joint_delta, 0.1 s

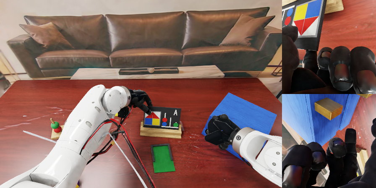R joints -46 -23 11 -100 -68 9 6, 476 -299 88, 4 -28 -96, -97 -24 2, 27, tips -53 -138 167, -26 -168 161, -30 -151 102, -14 -149 95, -3 -130 70. L joints 47 -97 -81 -43 72 -14 -32, 609 -42 102, -26 -70 -67, 95 -6 -30, 22, tips -22 140 199, -9 161 188, -1 133 118, 2 131 100, 14 126 83. Camera 165 -9 616, 73 1 -68, 1 -100 0

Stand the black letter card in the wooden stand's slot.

R484479512500407474547504t500500500i500500500r500500500 L500500500500500500500504t501501500i500499500m500500500l500500500
